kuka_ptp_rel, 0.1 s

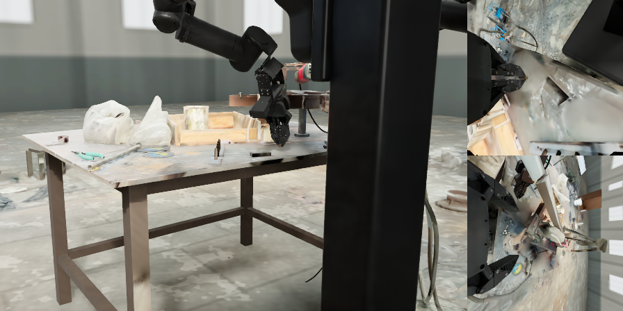R joints 61 -8 -46 -161 -29 42 30, 274 -320 243, 79 24 -56, 30 -95 1, 108. L joints 106 157 67 -110 -76 -27 -47, 303 -63 35, 27 -33 -91, 79 61 1, 9. Camera -980 663 277, 90 -39 -19, -40 -92 0

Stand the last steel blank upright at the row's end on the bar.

L: PTP_REL {A1 1.53, A2 -1.26, A3 0.61, A4 -1.77, A5 1.08, A6 2.80, A7 -4.23}
L: GRIP(0.0)
